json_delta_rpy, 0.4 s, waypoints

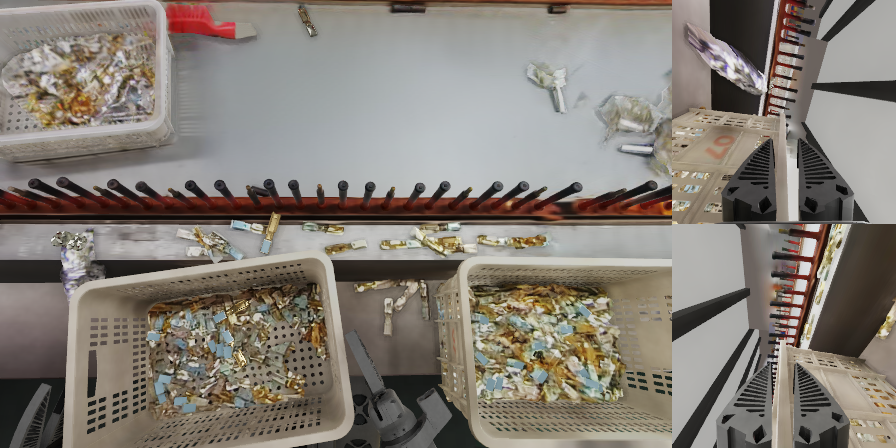R 296 -144 276, 88 47 -5, 1 -12 -99, 38. L 205 411 273, 98 -21 7, -3 21 98, 43. Camera 329 -97 1004, 27 -2 -96, 0 -100 2

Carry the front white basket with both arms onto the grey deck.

{"right": {"position": {"x": 3.3, "y": 13.8, "z": -6.5}, "rotation": {"roll": 17.4, "pitch": 2.1, "yaw": 0.6}, "grip": 0.25}, "left": {"position": {"x": 13.6, "y": -9.3, "z": -2.0}, "rotation": {"roll": 0.2, "pitch": 0.1, "yaw": 0.7}, "grip": 0.25}}
